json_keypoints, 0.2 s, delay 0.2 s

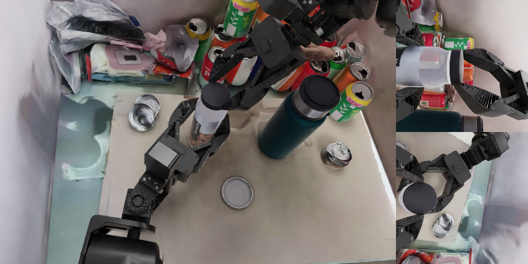R 466 74 211, -16 58 -80, 96 26 -1, 54. L 475 70 139, 80 -60 0, -60 -80 0, 59. Camera 154 203 706, 42 -15 -89, -7 -99 14
{"right": {"points": [485.2, 5.3, 306.8, 430.0, 64.6, 210.9, 501.7, 84.2, 210.5]}, "left": {"points": [378.8, 141.7, 138.2, 450.9, 38.0, 138.9, 498.4, 101.2, 138.6]}}

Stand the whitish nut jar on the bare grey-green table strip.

{"right": {"points": [485.0, 4.9, 299.7, 449.4, 70.2, 204.0, 481.8, 79.1, 203.9]}, "left": {"points": [378.8, 141.8, 138.2, 452.8, 40.5, 138.9, 496.6, 98.7, 138.6]}}
